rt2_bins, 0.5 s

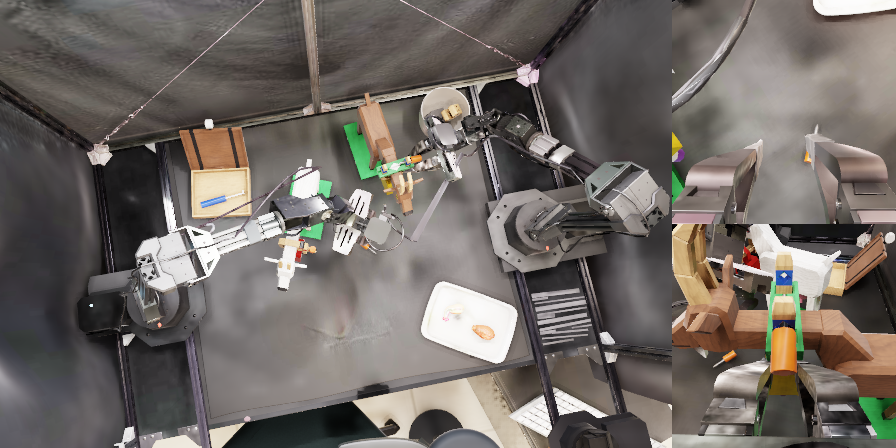R 186 -167 193, -13 86 -49, 99 15 -2, 14. L 67 -66 114, -19 -48 -86, -83 55 -12, 33. Camera -89 61 1346, 15 -4 -99, -19 -98 1

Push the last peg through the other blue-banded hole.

0 128 128 128 128 128 128 242 123 137 107 161 115 101 134
